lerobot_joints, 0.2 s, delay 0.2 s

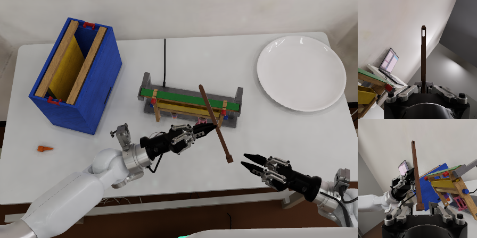R joints -81 52 31 91 52 -9 -64, 374 -160 200, 44 90 0, 78 -38 -50, 34. L joints 34 -52 32 -85 -83 -7 49, 445 -68 270, 23 -94 27, -80 -3 60, 10. Camera 108 26 1081, 40 -1 -91, -2 -100 0
{"right_j1.pos": -80.7, "right_j2.pos": 52.2, "right_j3.pos": 30.8, "right_j4.pos": 90.5, "right_j5.pos": 51.9, "right_j6.pos": -9.1, "right_j7.pos": -64.4, "right_grip.pos": 38, "left_j1.pos": 34.1, "left_j2.pos": -51.8, "left_j3.pos": 32.4, "left_j4.pos": -85.3, "left_j5.pos": -82.6, "left_j6.pos": -7.2, "left_j7.pos": 49.0, "left_grip.pos": 11}

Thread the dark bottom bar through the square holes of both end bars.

{"right_j1.pos": -72.2, "right_j2.pos": 51.8, "right_j3.pos": 25.5, "right_j4.pos": 82.6, "right_j5.pos": 51.6, "right_j6.pos": -9.8, "right_j7.pos": -72.8, "right_grip.pos": 38, "left_j1.pos": 34.2, "left_j2.pos": -54.6, "left_j3.pos": 30.9, "left_j4.pos": -77.8, "left_j5.pos": -85.3, "left_j6.pos": -9.4, "left_j7.pos": 60.6, "left_grip.pos": 0}
